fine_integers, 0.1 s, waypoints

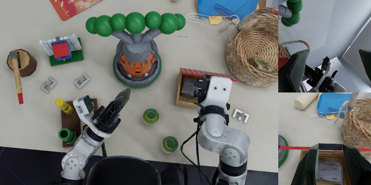R 331 -180 163, 89 -7 -44, -8 -100 0, 30. L 259 36 220, 69 -52 50, -50 15 85, 68. Camera 96 -14 917, 24 2 -97, 7 -100 0
33090,-17979,16340,26308,-1073,16371,2988,25882,3591,21988,10246,4013,9957,6797

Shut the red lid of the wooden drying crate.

29770,-17591,13893,26979,-1200,15319,2567,25952,3575,21946,10263,4049,9954,6880
